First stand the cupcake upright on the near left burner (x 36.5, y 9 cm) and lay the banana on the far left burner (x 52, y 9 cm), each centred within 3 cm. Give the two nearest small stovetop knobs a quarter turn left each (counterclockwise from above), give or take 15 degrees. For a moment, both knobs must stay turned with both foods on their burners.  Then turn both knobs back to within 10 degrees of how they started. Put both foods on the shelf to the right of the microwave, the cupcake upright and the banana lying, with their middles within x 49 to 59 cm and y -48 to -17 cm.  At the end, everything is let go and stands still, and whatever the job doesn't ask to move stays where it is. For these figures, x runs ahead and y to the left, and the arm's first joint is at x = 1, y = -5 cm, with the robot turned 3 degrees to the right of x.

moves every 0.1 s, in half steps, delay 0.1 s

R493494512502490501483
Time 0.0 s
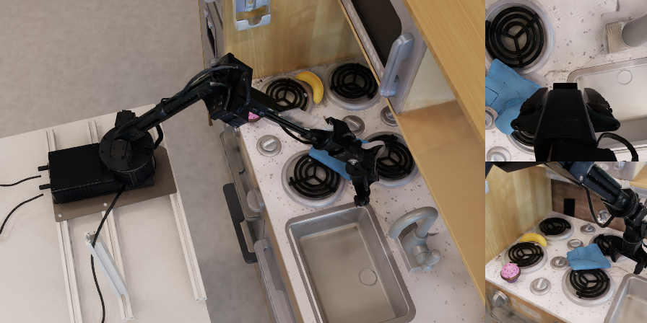C560 R557774390522598505490497599050

R484488523502476501483
R479484537503468502491
R475482549505462504500
R478480554504460501500
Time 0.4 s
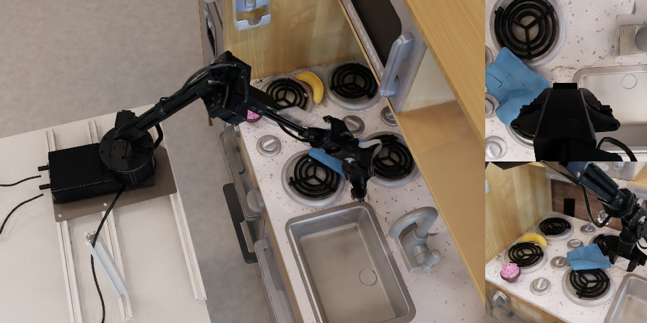C560 R555774393520598509475496597033

R475484554503460502500
R474488556505460504500
R476490557506458502500
R478496557506458502500
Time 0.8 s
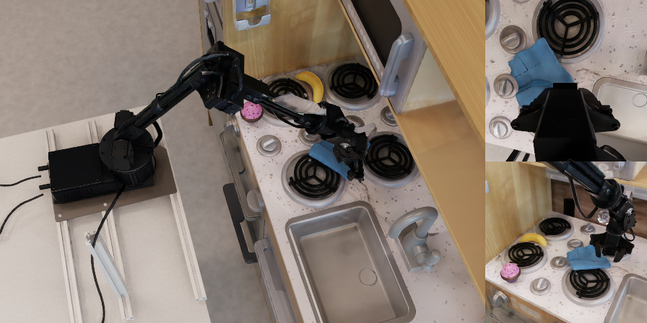C560 R552771402517597517450494586033

R478500557506460502500
R480502558506458502500
R480506558505458504500
R482506559506460502500
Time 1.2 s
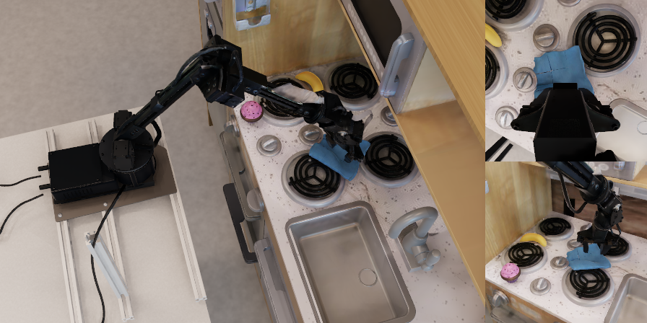C560 R549771412513596524428492569033

R482506562507458501500
R482508559507458501500
R483508560506460502500
R484508559507460501500
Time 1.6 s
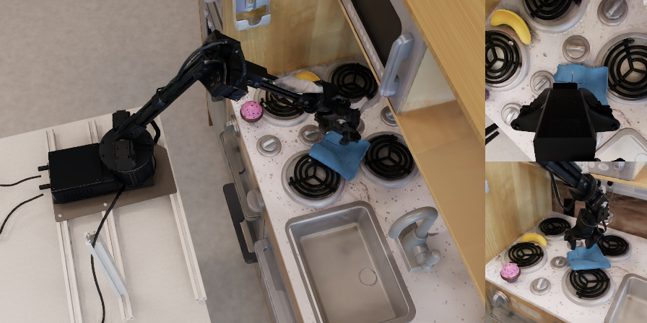C560 R546772422506595530412491547033

R483508560508458499500
R482506559507458501500
R483506560507458501500
R482508562508458499500
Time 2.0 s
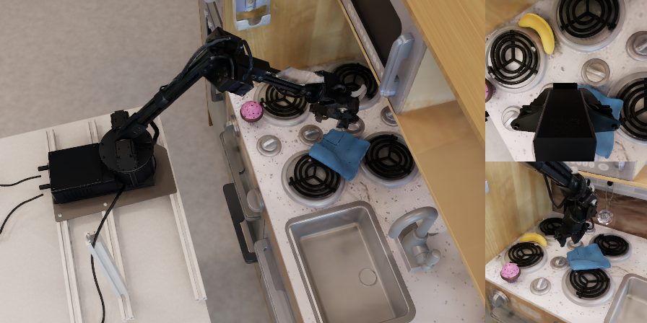C560 R544773432499593535403491521033

R482508562508460499500
R480508561510460500500
R482506562511458499500
R482508559511460499500
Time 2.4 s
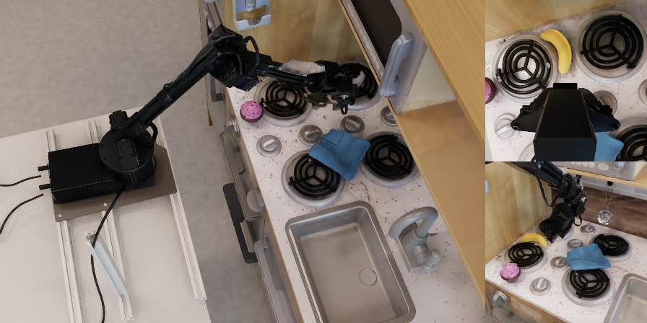C560 R542774442491591540400493494033

R480508561511460499500
R480508558510462500500
R482506552510466500500
R484506543507472501500
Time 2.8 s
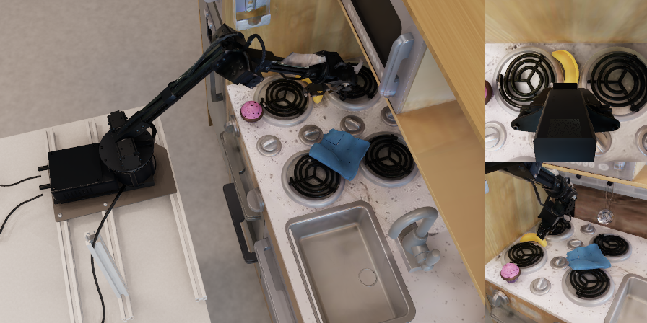C560 R540775451484589543404496472033

R486506535506478502500
R488502529507480501500
R489502524504482501500
R488502521504486501500
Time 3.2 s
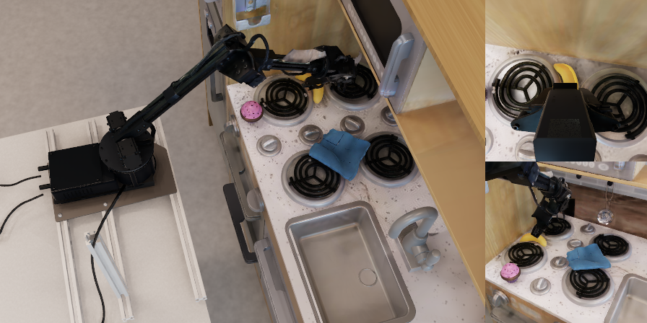C560 R539776457478587544410499457033

R490502520504486501500
R489500514502490501500
R490500515502490501500
R491500518504486501500
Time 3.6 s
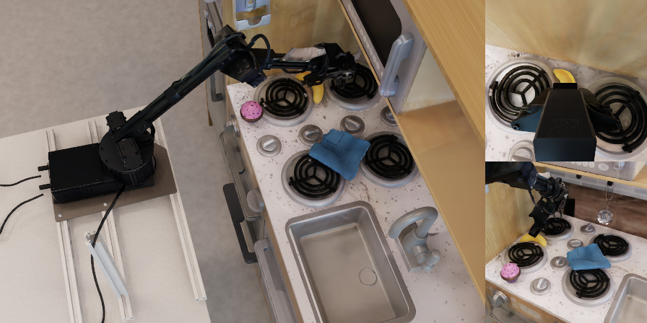C560 R538777460476586544412500453033

R492500514504488501500
R491500508502494501500
R492498504
R493496505
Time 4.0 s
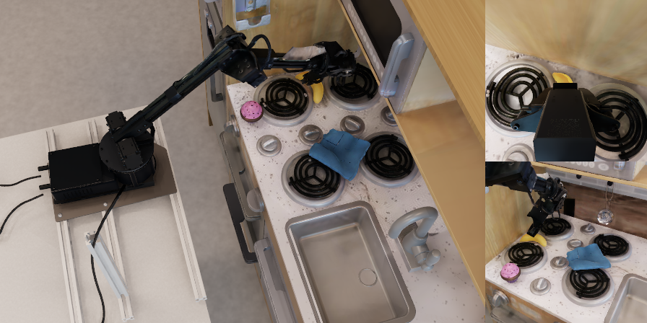C560 R538777462475586544414501449033

R495496503
R492498504
R495498503
R495496503
R492498504
R495498503
R493496505
R492498504
R492498504
R493496505
R498512503
R499528502
R499538502500494503500
R500538500500494503500
R500530500
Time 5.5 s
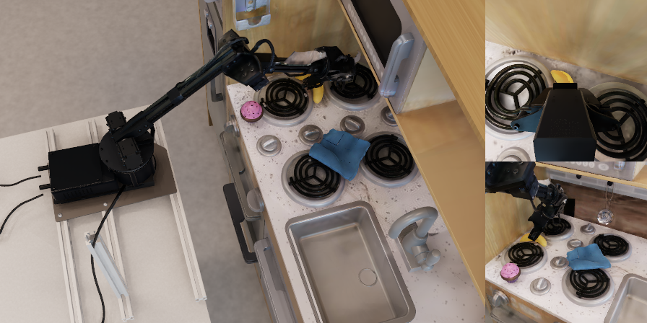C560 R538781462474586544415500448033

R497520498
R497516498500498503493
R495516496500498503493
R492516497499498504486
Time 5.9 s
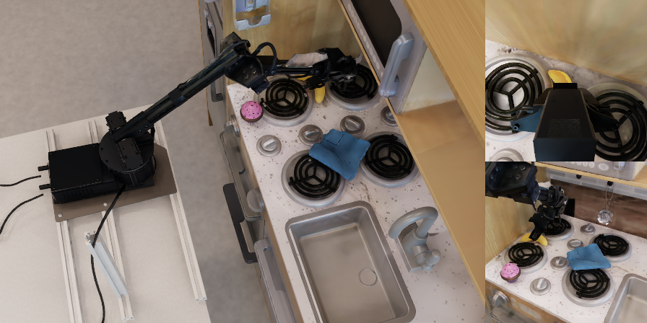C560 R539783462473585545415502447028

R492514497498498503486
R492512497499498502486
R492514497500498503486
R495512496499498502493
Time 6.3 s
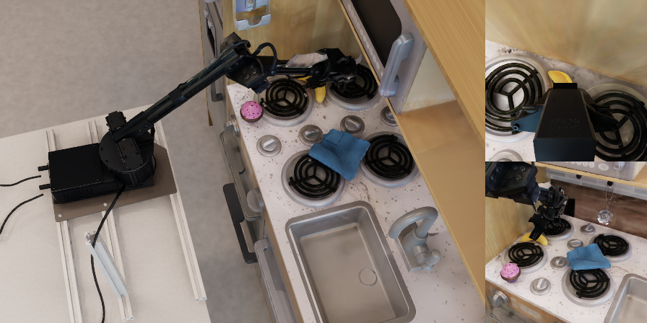C560 R539783463473585545415501447023

R495512496499498502493
R495494496499498502493
R495476496
R497460498
R495454496
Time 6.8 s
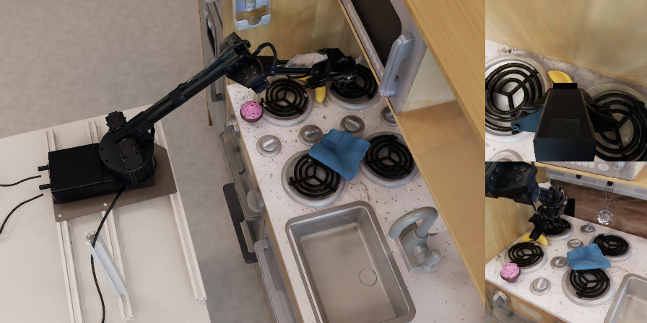C560 R539783463473585545415501447023

R497466498
R497482498
R494496495
R494498495
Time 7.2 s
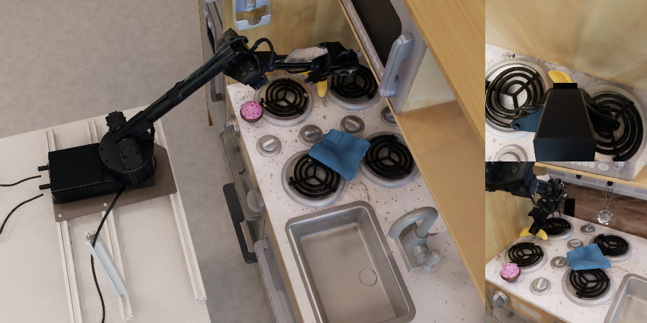C560 R539778463474585545415502447023

R494498495
R494498495
R494498495
R494498495
R496496499
R497496500
hold
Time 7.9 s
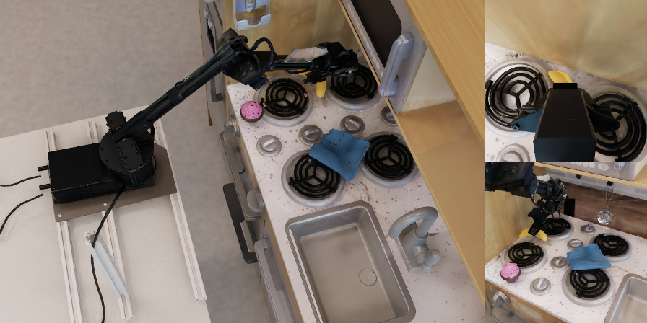C560 R539778462473585544416501446023

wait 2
R506498499497508500490
R510500500493518499490
R516500500491528495490
R520498500491534493490
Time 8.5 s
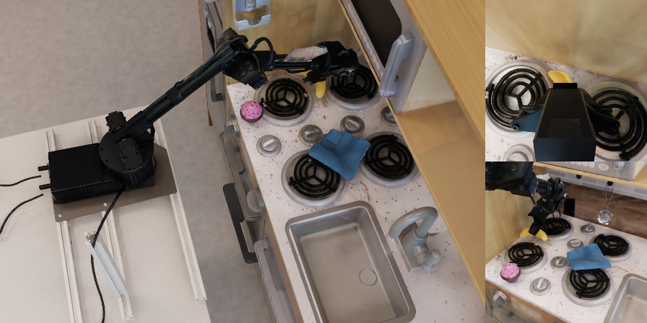C560 R539778462473586543413497451023

R522496502492536494490
R520496503492536494490
R519498505492536494490
R517498508494534495490
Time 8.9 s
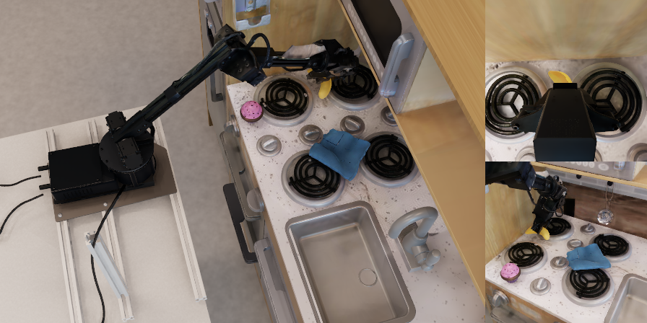C560 R544778461490590542402498481023

R517498508497534495490
R515500507498536493490
R516498505498536493490
R517496508499534494490
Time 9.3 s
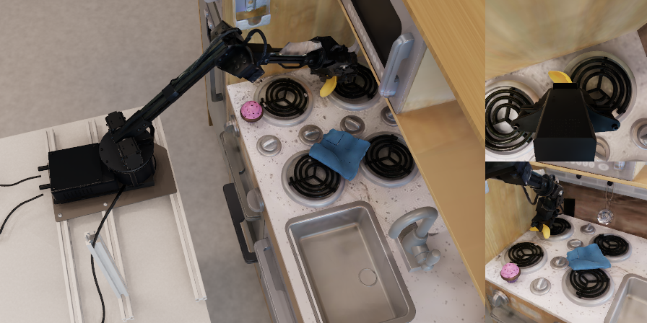C560 R547778461502592540400500505022

R516498505501536493490
R516498505501536493490
R515498507502536494490
R517498508505534494490
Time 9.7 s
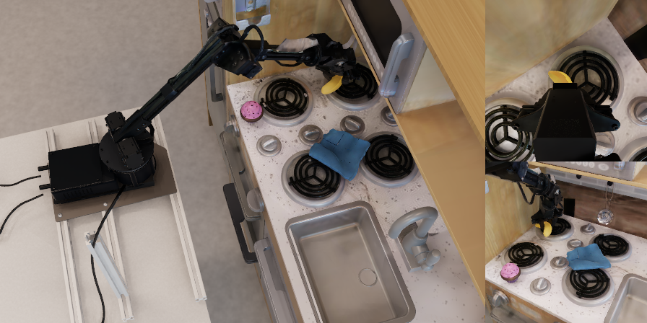C560 R551777461516592536406503533022

R515500507506534492490
R515498507506534492490
R513498505508534493490
R515498507509534492490
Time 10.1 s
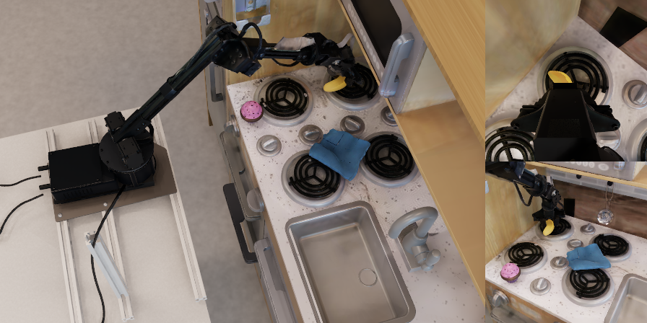C560 R555778461529590533418505558022

R515500507509534492490
R514500508511532493490
R513500510511528493490
R509506507509526495490
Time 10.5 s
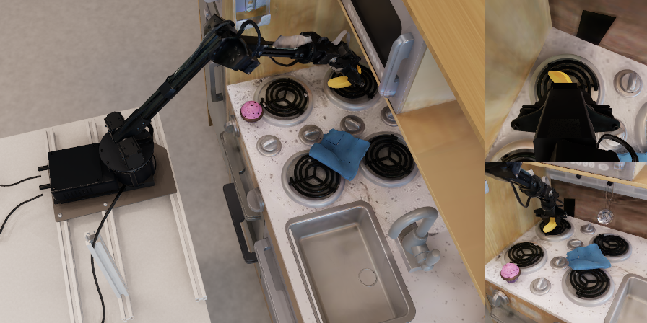C560 R560776462543585529440503580022

R507516508507518495490
R504522508505510497490
R499524507
R498526506
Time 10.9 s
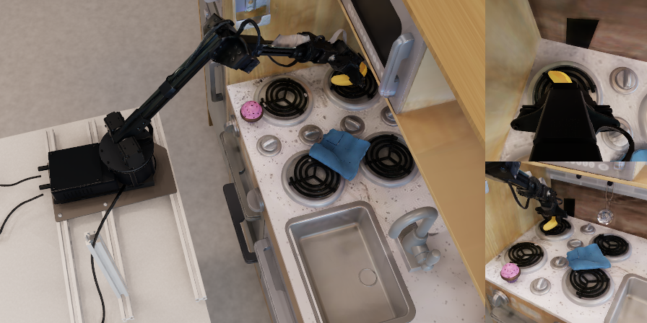C560 R562777462549582527450501587022

R499516504500498497521
R499512504500498500521
R496512505500500500513
R498508506
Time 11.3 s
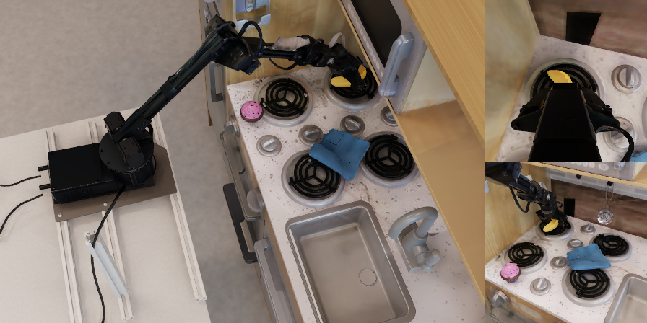C560 R562779462550582527450501587041

R498506506
R499502507
R499502507
R495484503
R490468500
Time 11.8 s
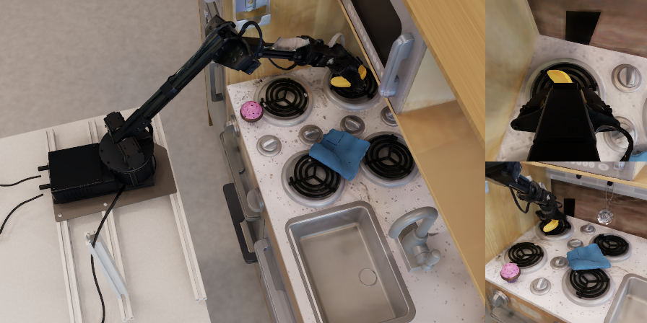C560 R561779462550582527451501587042

R484464498
R490448500
R495466503
R496488505
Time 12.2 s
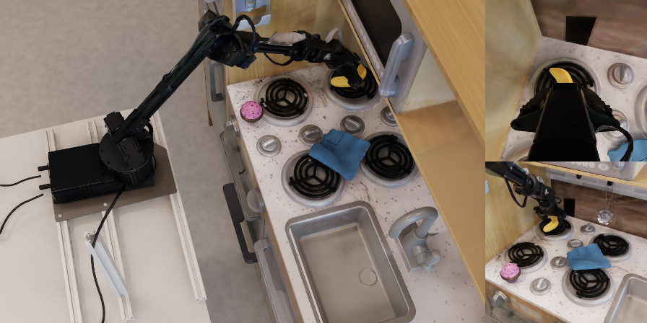C560 R560773461550582527451501587042

R495500503
R496502505
R498502506
R498500506
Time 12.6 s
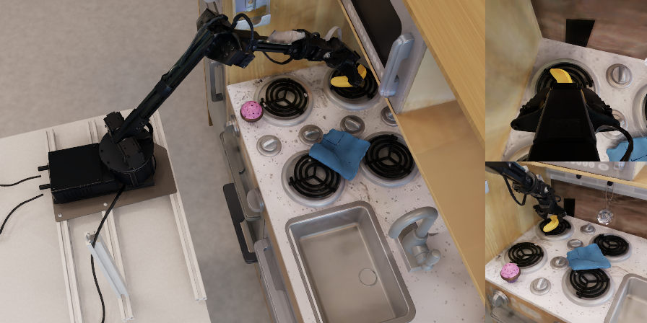C560 R559773461550582527451501587042

R498500506
R498500506
R498500506
R498500506
R499500504
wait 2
R472494491497498508507
R444488481492496514507
R451484485494496511500
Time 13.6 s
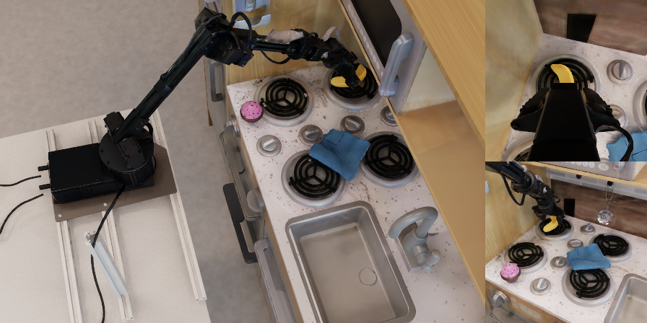C560 R556773459547584525450501587046

R451480487495496509500
R441482482493498512500
R429484477490496515500
R451484487494496511500
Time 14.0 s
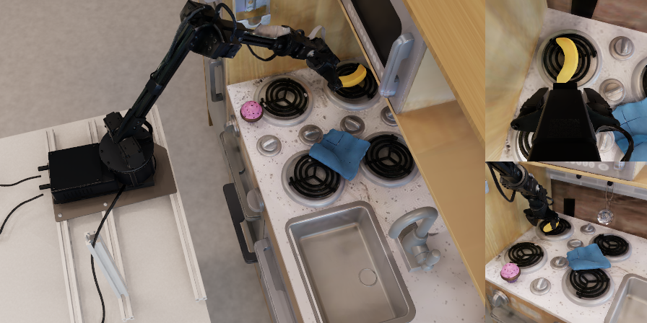C560 R544770455539590522448502586048

R453486489494496508500
R441492482491496511500
R427492476490494515500
R450492486495496509500
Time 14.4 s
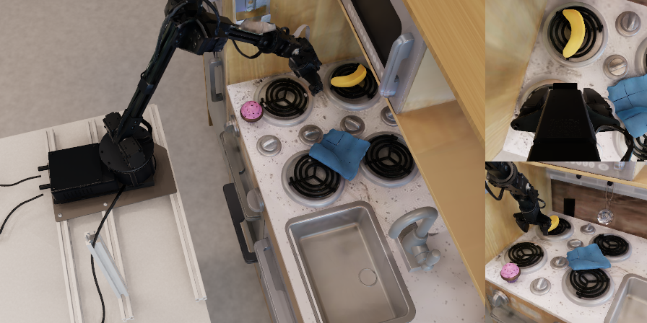C560 R535769451532593518447502585048

R451496487495496509500
R439502480490494513500
R428504479489494514500
R450500489495494509500
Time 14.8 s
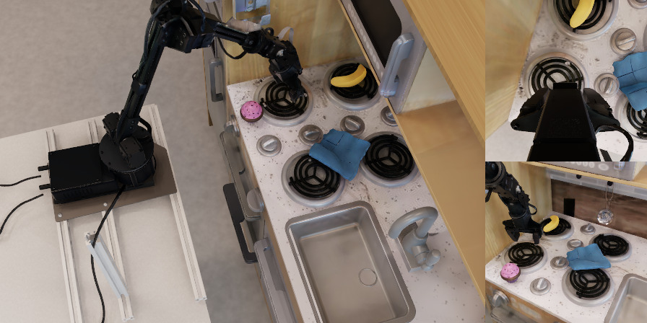C560 R522769447522597512444502583048

R457500490495494509500
R457502487494494508500
R456504488494494508500
R463502492495496506500
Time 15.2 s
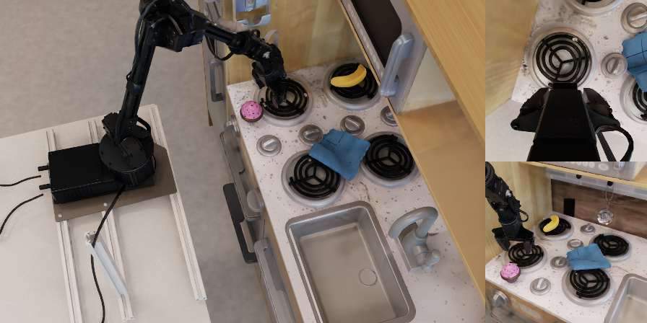C560 R513769444516598509441502581048

R471500492495496506500
R477500494496496505500
R487500497
R488502499
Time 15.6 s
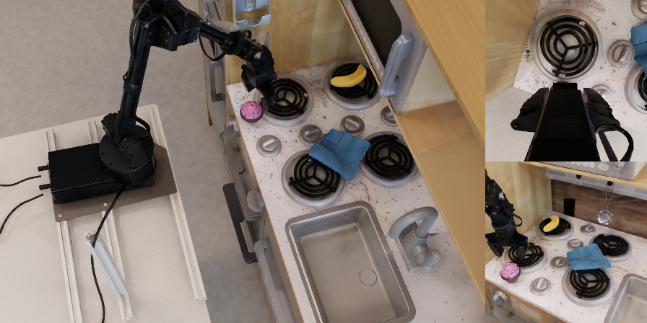C560 R508769442512599506439502579048

R485502496498498503500
R482502496
R484500498498498503500
R485502496
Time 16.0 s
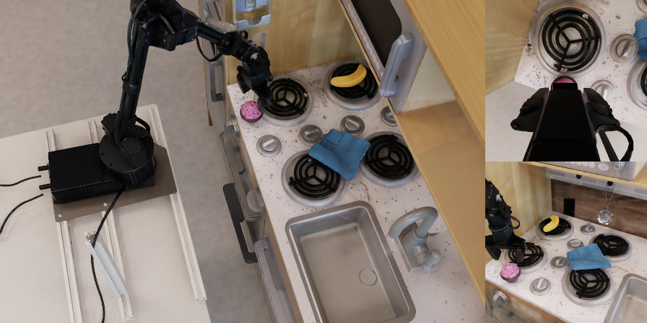C560 R506770441511599505439502579048

R491500498
R496500499
hold
hold
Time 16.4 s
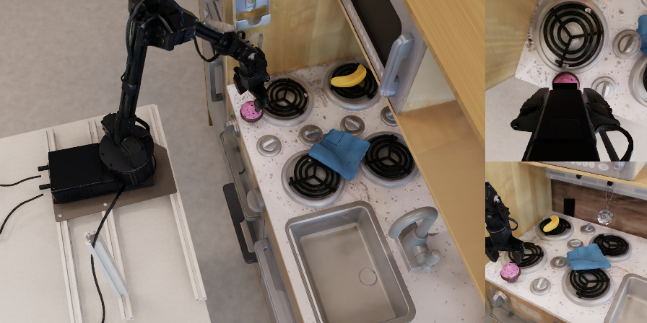C560 R504770441509599504438502578048

hold
R502518501
R504534501
R504546501
R503552500
R503540500
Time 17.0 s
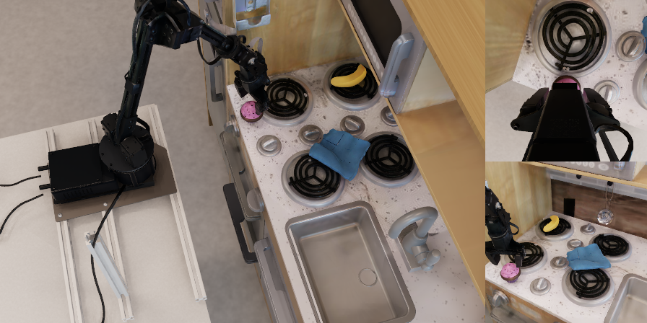C560 R505773441511599505438502578048

R503528500
R503514500502502501493
R503506500502502501493
R506502499500500500486
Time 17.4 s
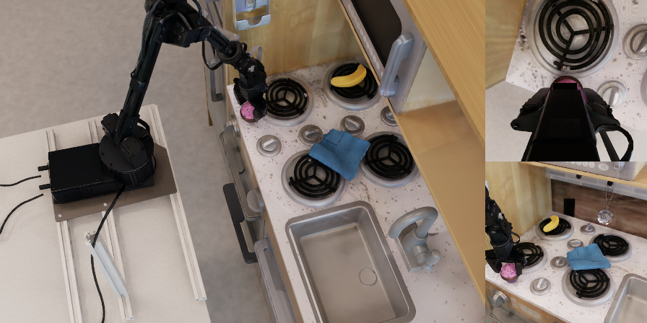C560 R504779441509600504438502578045

R506502499500500500486
R503502500500500500486
R504502501500500500493
R504502501500500500493
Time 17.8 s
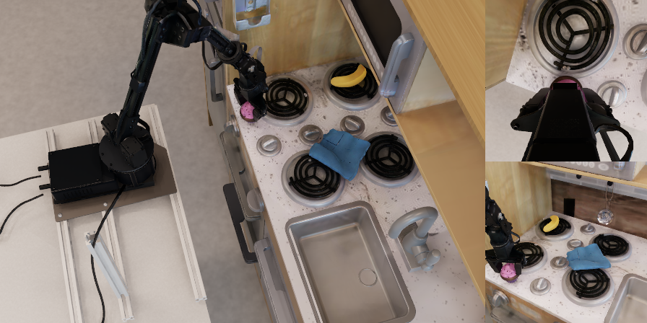C560 R504779441509600504438502579044

R506482499500502500493
R506462499
R506450502
R509444505
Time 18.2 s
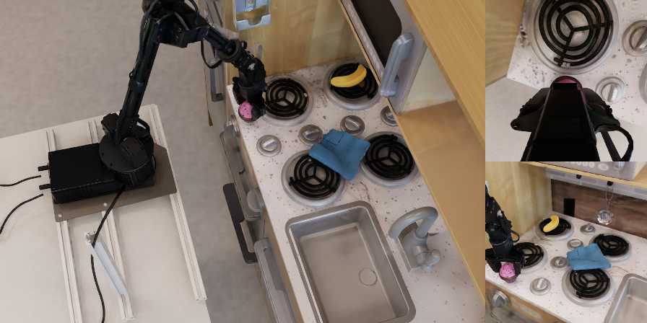C560 R503778440506600502438502579044

R509464505
R510482503
R508496503
R508496503
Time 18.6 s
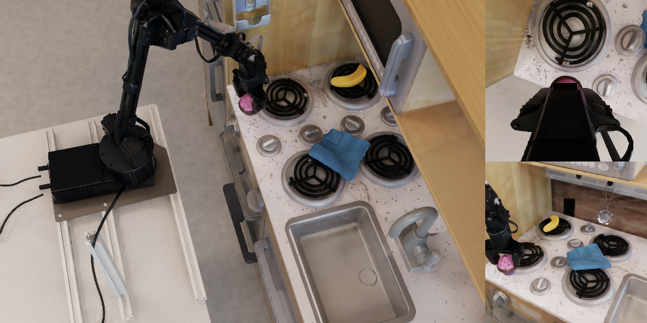C560 R503771440507600503438502579044

R506496502
R507498501
R508496503
R507496501
R508496503
R509496502
R508496503
R506498502
R508496503
R527496514
R547496524502502497490
R564496532502504497490
R569502531500506500490
R564504525
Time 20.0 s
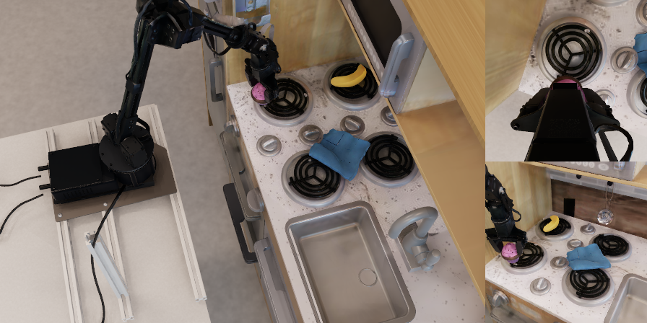C560 R510769446510599505438502579044

R560508521
R558510523499504502490
R542522515
R523532500
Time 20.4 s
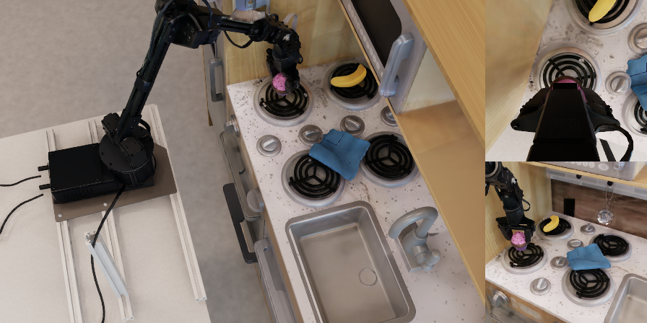C560 R521769452509599505440502580044

R509530495
R511522496
R512510497502502497514
R511504496502502497506
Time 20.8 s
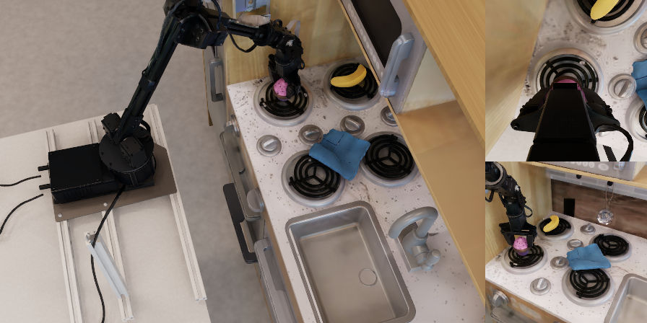C560 R522774452508600503441502580044

R510502497
R510502497
R508502496
R508502496
R508480496
R508458496
R508448496
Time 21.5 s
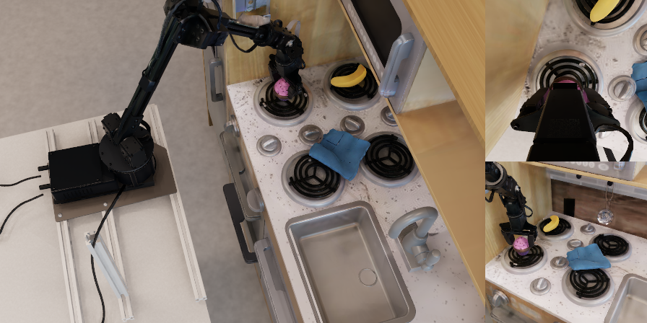C560 R522774452508600503441502581048

R512440497
R512460497
R514482498
R511494499
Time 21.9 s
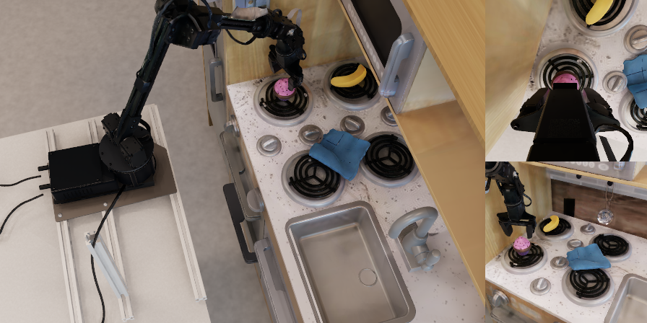C560 R522766452508600504441502581048

R510494497
R510496497
R510496497
R510496497
R508498496
R508496496
R510496497
R510496497
R508498496
R508498496
R501500470499502502493
R490502444498504503493
R485502425498508503486
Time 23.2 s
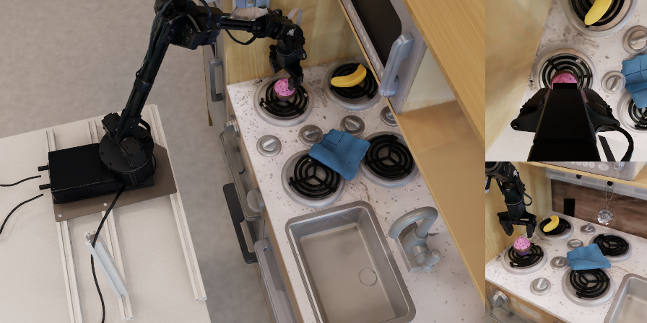C560 R521766450507600503440502580044

R483504421499510504486
R483502421499510504486
R493500444500510503493
R495512448500510503500
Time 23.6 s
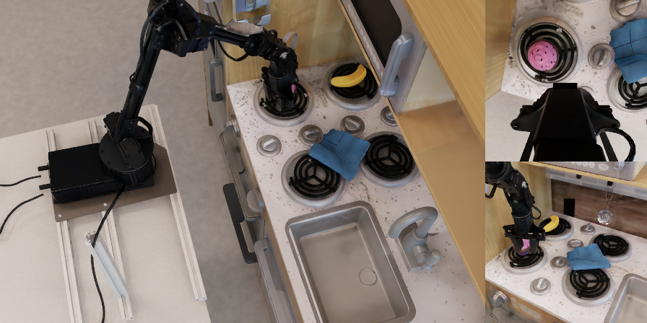C560 R517767436504600500443502582025

R491526440500510503500
R484534429498512506500
R492542445499510504500
R498546463499506504500
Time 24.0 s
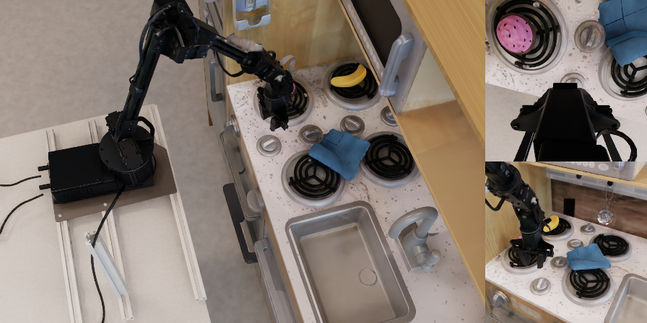C560 R514771427502600499446502584024

R501540476499506504500
R498542483499504504500
R500536490
R499530492
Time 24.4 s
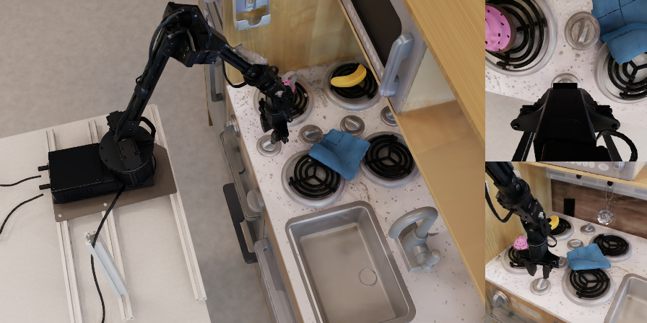C560 R515778423502600499448502585024

R498526493
R499520494
R501518493
R502520494
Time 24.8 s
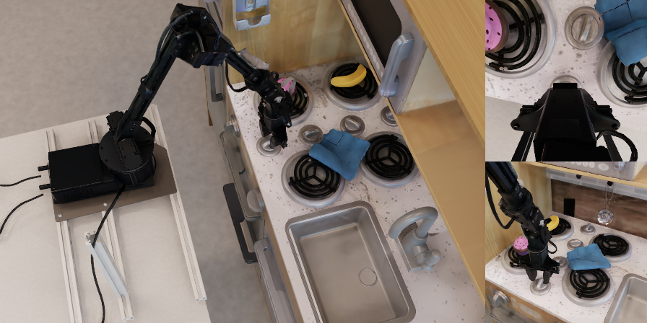C560 R514782423501600499448502585024

R502520494
R502516494
R502510497502502501493
R504506495502502501493
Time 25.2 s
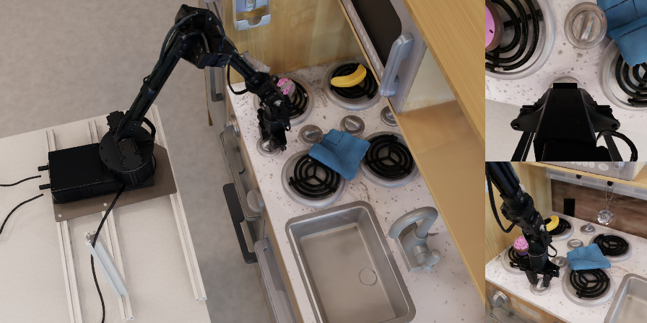C560 R514784423501600499448501585023

R504506495500502500487
R504508495500502500489
R502508494500502500491
R504506495500502500493
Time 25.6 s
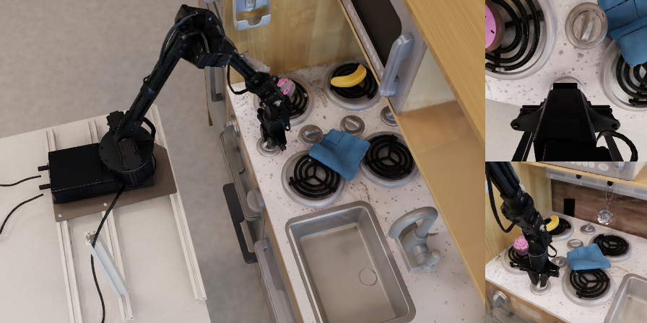C560 R514784423500600499448501585010

R504506495500502500495
R504506495500502500495
R504506495
R504506495
R504506495
R504506495
R504506495
R501506496
R501506496
R501506496
R501506496
R499506494
R499506494
R501506496
R501506496
R501506496
R499506494500456500490
R499506494500412500490
R501506496500400500490
